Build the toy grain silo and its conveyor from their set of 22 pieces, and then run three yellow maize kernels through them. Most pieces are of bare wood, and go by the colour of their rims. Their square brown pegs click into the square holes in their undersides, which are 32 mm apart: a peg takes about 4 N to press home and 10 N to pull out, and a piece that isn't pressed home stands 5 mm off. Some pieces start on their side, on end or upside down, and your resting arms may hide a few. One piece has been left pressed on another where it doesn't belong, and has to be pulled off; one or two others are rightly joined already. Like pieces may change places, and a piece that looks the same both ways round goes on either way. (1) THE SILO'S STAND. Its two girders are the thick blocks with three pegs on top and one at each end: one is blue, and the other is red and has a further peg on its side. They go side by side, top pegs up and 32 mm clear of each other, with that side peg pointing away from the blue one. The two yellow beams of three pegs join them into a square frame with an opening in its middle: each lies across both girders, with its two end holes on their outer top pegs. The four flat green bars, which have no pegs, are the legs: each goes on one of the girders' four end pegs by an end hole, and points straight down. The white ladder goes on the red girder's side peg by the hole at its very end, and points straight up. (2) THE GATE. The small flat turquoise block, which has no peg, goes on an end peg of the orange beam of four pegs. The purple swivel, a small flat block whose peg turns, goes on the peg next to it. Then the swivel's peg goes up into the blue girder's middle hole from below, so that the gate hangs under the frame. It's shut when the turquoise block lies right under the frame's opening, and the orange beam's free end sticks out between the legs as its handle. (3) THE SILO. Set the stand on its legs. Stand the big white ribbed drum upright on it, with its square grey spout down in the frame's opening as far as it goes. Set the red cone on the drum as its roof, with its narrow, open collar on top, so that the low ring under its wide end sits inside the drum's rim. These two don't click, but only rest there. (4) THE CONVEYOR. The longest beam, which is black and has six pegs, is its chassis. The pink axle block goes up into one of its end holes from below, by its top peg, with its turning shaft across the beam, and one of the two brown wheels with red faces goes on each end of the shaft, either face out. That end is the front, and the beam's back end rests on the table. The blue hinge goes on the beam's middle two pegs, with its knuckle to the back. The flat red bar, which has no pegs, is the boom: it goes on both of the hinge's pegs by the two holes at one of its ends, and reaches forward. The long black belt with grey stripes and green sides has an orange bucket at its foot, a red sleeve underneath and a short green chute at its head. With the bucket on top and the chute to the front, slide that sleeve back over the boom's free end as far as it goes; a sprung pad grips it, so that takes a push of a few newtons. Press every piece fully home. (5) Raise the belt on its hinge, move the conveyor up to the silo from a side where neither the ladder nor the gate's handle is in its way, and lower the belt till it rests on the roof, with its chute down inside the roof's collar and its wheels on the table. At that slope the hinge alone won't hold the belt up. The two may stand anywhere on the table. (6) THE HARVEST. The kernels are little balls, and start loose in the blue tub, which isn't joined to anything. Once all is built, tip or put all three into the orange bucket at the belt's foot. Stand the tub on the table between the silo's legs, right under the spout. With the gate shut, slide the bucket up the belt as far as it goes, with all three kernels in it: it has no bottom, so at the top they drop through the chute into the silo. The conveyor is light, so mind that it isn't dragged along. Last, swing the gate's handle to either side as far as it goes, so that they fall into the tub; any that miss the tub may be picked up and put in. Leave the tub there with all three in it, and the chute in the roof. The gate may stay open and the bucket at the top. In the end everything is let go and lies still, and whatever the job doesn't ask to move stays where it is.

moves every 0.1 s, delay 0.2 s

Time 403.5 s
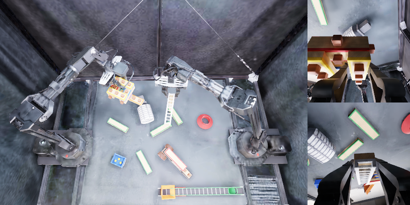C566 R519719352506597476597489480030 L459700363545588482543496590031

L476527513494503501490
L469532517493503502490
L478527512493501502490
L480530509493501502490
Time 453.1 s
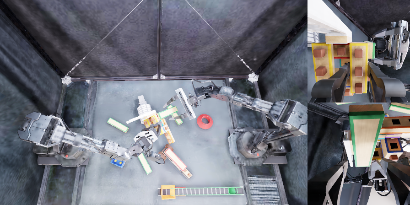C566 R512707328415547474543529414054 L501712317557545569559419504031

R506509506503489496500 L472490498
R504511506504487496500 L469492498
R504514507505485495500 L464492498
R504511507504488496500 L470495498
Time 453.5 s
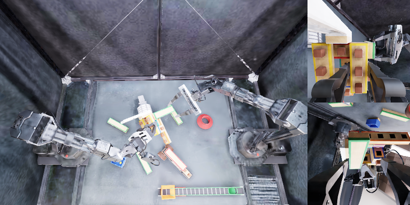C566 R517708330420550467552529420054 L496708316558545568558418504031

R505512507504488495500 L468494499
R506514508505485495500 L464494499
R505511507504488496500 L470495499
R505512507505487496500 L483501500
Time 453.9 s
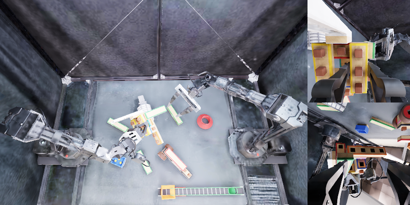C566 R518714331431557456568530433054 L484703314558545568557418505031

R506514508506484495500 L493507502
R507518509507481493500 L496509503
R507518509507480493500 L497508502
R506518508507480493500 L497508502
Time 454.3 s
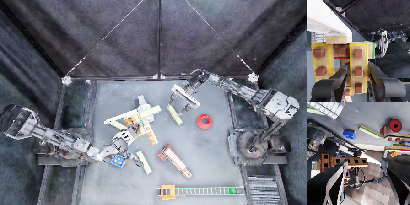C566 R520719333443564448581530449054 L479700313558545568557418505031

R506518506507479493500 L497508502
R506518505507479493500 L498506502
R506518505507479493500 L499505501
R506517507507480493500 L500503501
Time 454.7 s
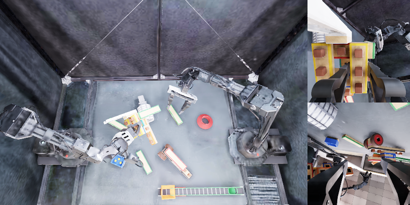C566 R522727336463572442593526473054 L479701314558545568558419505031

R506517507507480493500 L500503500
R506516507507479493500 L500502500
R506516507507479493500
R505516508508479493500
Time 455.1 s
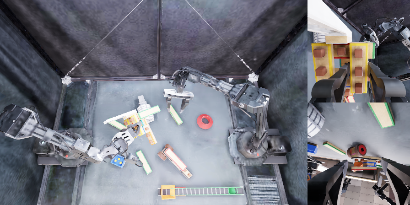C566 R524734338484579441598520499054 L479702314557545568559419504031

R505515507508480493500
R505515508508480493500
R505513508507481494500
R504508506505487495500
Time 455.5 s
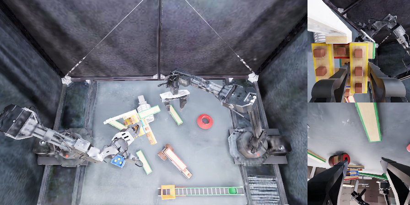C566 R526742341505584446596511526054 L478702314557545568559419504031

R503505503504491497500
R503505502504494498500
R503504501503495499500
R503504501503496499500
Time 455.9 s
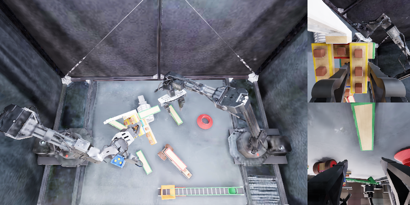C566 R527747342518586452591504542054 L478702314557545568559419504031

R503504501503496498500
R504505500503495498500
R503504499502496498500
R503501500
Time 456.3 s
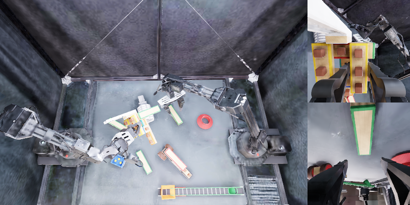C566 R528749343522587456588502547054 L478702314557545568559419504031

R502498500
R502497500
R502496500
R502497500
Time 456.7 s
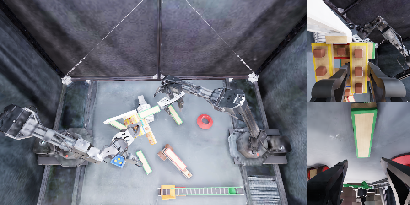C566 R528751343524587457587500549055 L478702314557545568559419504031

R502496501
R502497499
R501497499
R500496500
R499495500
R500496501
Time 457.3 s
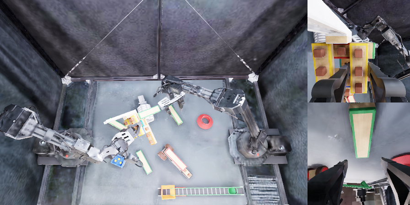C566 R529751343525587457587500549055 L478702314557545568559419504031

R499497501
hold
hold
hold
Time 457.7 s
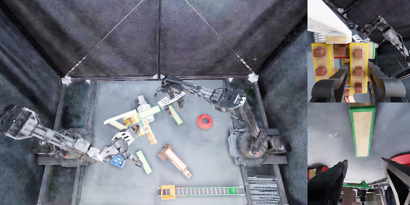C566 R529750343524587458587500549055 L478702314557545568559419504031

R504509494
R507517489
R507520486
R507519488
R505516491
R504513493
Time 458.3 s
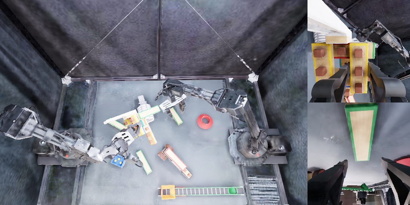C566 R531755340524588458587499549055 L478702314557545568559419504031

R503511495
R502509495499499500500
R502509495
R503509495
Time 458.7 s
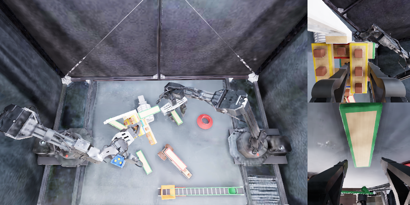C566 R532759338524588458588499548055 L478702314557545568559419504031

R500506498
R498503500500499501500
R498503501
R498502501
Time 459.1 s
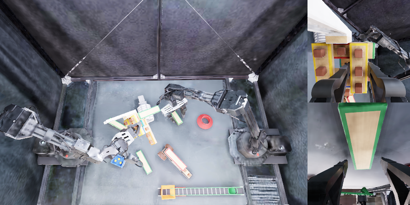C566 R533761336524588458587499549055 L478702314557545568559419504031

R498502500
R499502500
R499502500
R498501500
R499502500
hold
